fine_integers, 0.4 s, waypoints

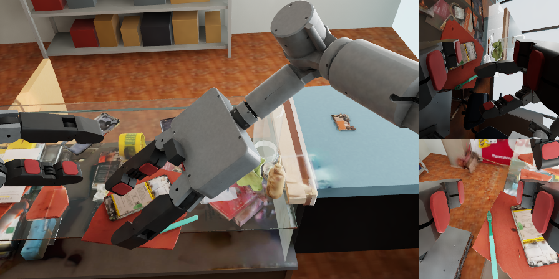R 389 174 102, -21 79 -58, 97 25 -1, 106. L 493 252 161, 40 -76 -51, 2 -55 83, 106. Camera -3 -2 676, 71 0 -71, -3 -100 -3
38949,17425,10180,-13993,-18070,-7154,10600,49258,25209,16055,21229,2549,4277,10600

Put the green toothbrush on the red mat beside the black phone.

done
